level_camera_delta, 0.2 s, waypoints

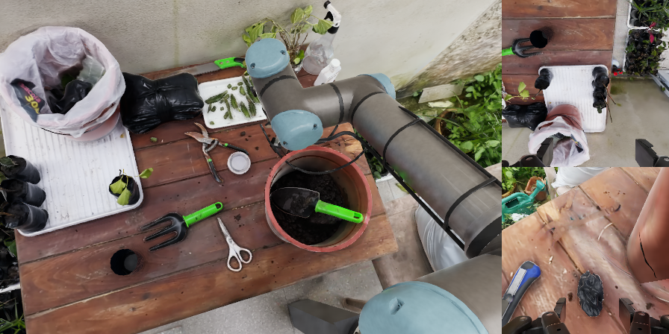R 205 810 311, 35 93 -13, -34 0 -94, 62. L -325 452 7, -11 87 48, -97 2 -25, 88. Camera 885, 12 95 28, 99 -13 0

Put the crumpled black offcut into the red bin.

R509525496499491500500
